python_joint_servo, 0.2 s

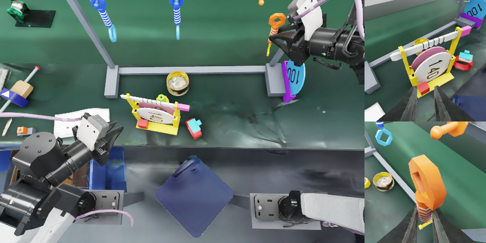R joints -2 88 79 -33 -38 -37, 420 -220 282, 61 59 -53, 75 -65 12, 16. L joints -18 22 21 -26 19 10, 202 191 188, 71 -56 -43, -62 -78 -1, 20. Camera 55 3 715, 30 2 -95, 2 -100 -2
right.servo_j([-0.036, 1.537, 1.376, -0.572, -0.661, -0.646])
right.gripper.move(0.016)
left.servo_j([-0.306, 0.387, 0.373, -0.458, 0.328, 0.168])
left.gripper.move(0.020)

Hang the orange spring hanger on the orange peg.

right.servo_j([0.002, 1.579, 1.361, -0.425, -0.788, -0.509])
right.gripper.move(0.000)
